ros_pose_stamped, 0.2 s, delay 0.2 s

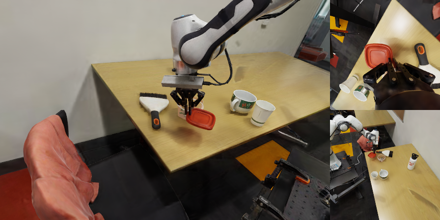R 567 -71 107, -24 -13 -96, 90 33 -27, 11. Camera 257 552 544, 47 -69 -55, -75 -64 16
pose: {position: {x: 0.5671, y: -0.0706, z: 0.1068}, orientation: {x: -0.564, y: -0.814, z: 0.122, w: 0.063}}
gripper: {position: 0.0111}

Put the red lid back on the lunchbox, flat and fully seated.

pose: {position: {x: 0.6336, y: -0.1320, z: 0.1429}, orientation: {x: -0.568, y: -0.811, z: 0.114, w: 0.080}}
gripper: {position: 0.0003}
